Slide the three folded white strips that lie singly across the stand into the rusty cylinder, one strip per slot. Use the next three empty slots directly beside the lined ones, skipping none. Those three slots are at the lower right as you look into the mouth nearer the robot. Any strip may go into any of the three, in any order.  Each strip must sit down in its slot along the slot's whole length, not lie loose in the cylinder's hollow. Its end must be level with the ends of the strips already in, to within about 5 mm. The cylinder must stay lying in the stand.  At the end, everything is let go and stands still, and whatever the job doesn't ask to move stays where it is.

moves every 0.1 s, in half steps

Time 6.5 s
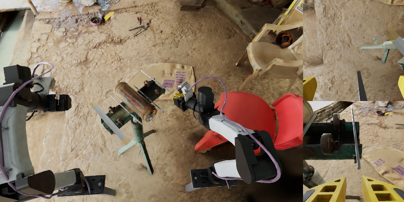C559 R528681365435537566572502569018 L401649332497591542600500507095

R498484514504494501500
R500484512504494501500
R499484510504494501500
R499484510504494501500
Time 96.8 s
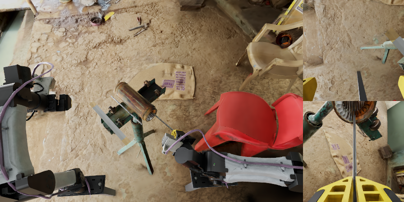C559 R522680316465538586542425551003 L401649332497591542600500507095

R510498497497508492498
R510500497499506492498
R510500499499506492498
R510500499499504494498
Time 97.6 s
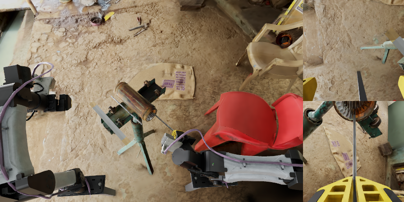C559 R523680315468540586542425551003 L401649332497591542600500507095

R506502501
R506502503
R506502503
R506502503
R506502503
R506502503
R504502501
R504502501
R504502501
R504500501
hold
R500500502500500500509
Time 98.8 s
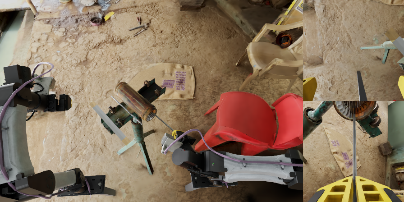C559 R523680315468540586542425551003 L401649332497591542600500507095

R499498504
R497498506
R489494508
R485494508
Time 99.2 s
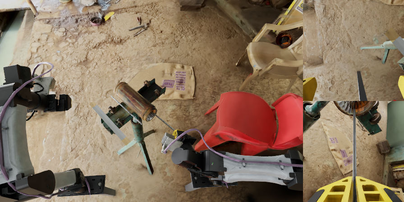C559 R524681316471541586539423550003 L401649332497591542600500507095

R479492507499498506500
R475490507499496508500
R471486508500496512500
R467482509500496514500
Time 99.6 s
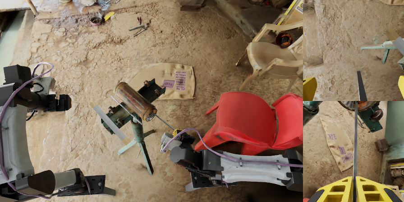C559 R525683317474542587537421549003 L401649332497591542600500507095

R465482509498494516500
R461480509498494518500
R500500500500500500500
R500500500500500500500
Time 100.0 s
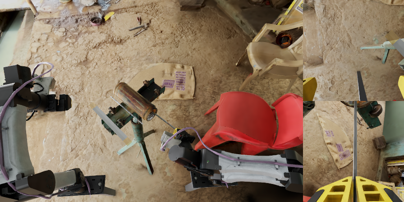C559 R526683319478542588535419547003 L401649332497591542600500507095

hold
hold
R496498499501492506500
R494498497502486512500
R493498495504480518500
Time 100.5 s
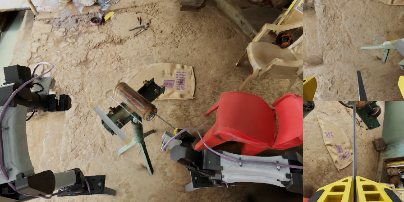C559 R526683319475540588536419547003 L401649332497591542600500507095

R489498495505476520500
R485498494505474520500
R483496494504474518500
R481494495505472520500
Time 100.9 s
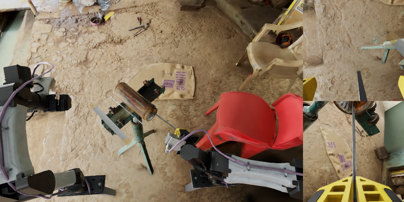C559 R527682318464536586539422549003 L401649332497591542600500507095

R479492495507472521500
R479490493507470523500
R477488491507470523500
R474486489507468523500
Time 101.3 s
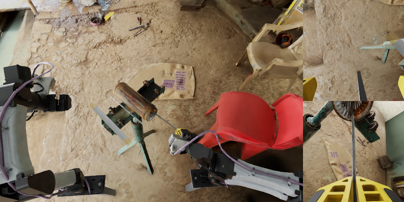C559 R527682318454530583541424550003 L401649332497591542600500507095

R472486490509468523500
R472486490507472519500
R470484488506476517500
R470484488504480514500
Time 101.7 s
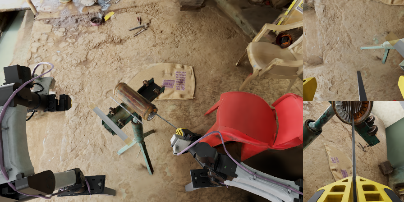C559 R528682319449527582541424551003 L401649332497591542600500507095

R472484488504482514500
R472482488504484514500
R472482488504484514500
R500500500500500500500
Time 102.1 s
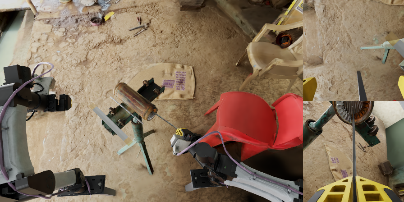C559 R527683319449527581541424551003 L401649332497591542600500507095

R500500500
hold
R496500499
R498500498500498500490
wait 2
R498498498498500498500
R499498496
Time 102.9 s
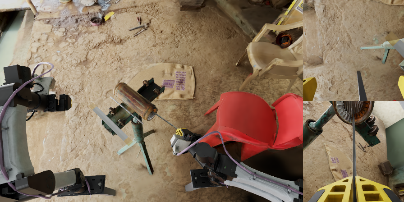C559 R527683319449527581541424551003 L401649332497591542600500507095

R499498496498504498498
R499500496495504497498
R501500496495506497498
R502498498495504497498
